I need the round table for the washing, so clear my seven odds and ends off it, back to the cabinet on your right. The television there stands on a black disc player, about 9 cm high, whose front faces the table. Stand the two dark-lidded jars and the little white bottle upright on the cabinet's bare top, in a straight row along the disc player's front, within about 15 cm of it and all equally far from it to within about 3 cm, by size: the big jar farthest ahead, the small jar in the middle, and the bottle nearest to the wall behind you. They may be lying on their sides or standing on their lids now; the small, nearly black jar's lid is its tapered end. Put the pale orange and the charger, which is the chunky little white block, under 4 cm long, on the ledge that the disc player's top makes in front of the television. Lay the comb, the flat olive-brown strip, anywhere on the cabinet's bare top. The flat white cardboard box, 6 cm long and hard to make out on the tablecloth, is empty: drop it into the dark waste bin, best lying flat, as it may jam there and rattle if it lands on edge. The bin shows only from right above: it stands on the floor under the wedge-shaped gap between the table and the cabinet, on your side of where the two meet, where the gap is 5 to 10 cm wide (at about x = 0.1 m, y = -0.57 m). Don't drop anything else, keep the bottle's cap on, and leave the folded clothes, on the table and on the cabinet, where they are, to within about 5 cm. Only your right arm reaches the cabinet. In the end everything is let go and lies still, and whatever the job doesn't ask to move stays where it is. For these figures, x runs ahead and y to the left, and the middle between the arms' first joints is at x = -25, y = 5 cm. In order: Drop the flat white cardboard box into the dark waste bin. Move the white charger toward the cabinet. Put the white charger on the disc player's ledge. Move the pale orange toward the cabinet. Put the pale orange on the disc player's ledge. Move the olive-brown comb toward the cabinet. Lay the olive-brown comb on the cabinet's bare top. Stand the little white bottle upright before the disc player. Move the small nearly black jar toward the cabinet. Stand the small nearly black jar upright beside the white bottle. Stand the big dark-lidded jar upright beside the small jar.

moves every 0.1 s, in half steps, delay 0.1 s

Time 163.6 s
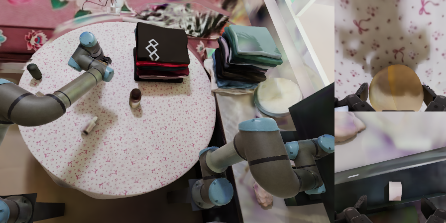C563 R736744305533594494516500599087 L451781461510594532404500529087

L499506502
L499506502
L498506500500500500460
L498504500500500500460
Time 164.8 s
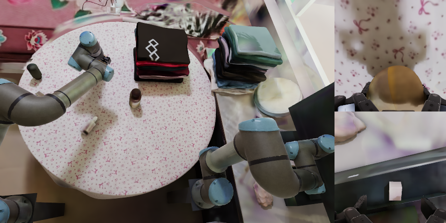C563 R736744305533594494516500599087 L451779461510594532404500529075

L507406468
L511420460
L508452471
L504474489
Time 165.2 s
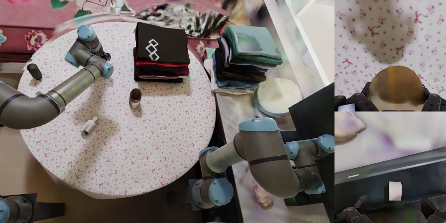C563 R736744305533594494516500599087 L452764456510594532404500529075

L500494500
L500494500
L500494500
L500494500
L500494502
L500496500
hold
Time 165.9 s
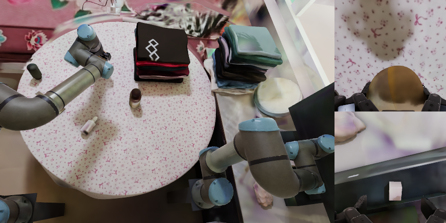C563 R736744305533594494516500599087 L453763455510594533404500529075

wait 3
L507500494500502500490
L525502474498512500490
L550506443498524500490
L575510408497538503490
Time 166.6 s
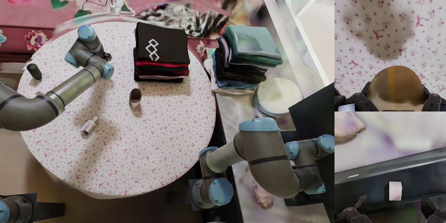C563 R736744305533594494516500599087 L455763452511594532406500533075

L590512378497548503490
L600514347497558503490
L600518322496564501490
L594520299498570500490
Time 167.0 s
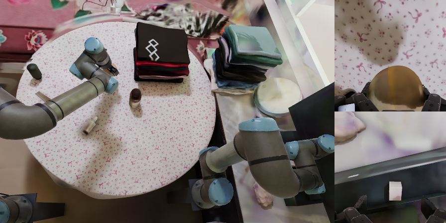C563 R736744305533594494516500599087 L471765430518595525420499560075

L582522283498574500490
L565522271500576500490
L548524269500576498490
L529524273500574498490
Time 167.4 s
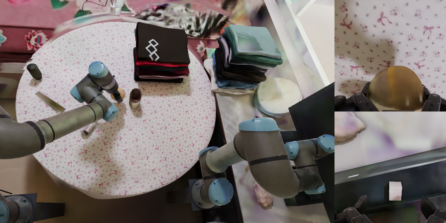C563 R736744305533594494516500599087 L485769391527595514455500589075

L511524284499570496490
L496522302499562496490
L485520325501554496490
L481518357501546496490
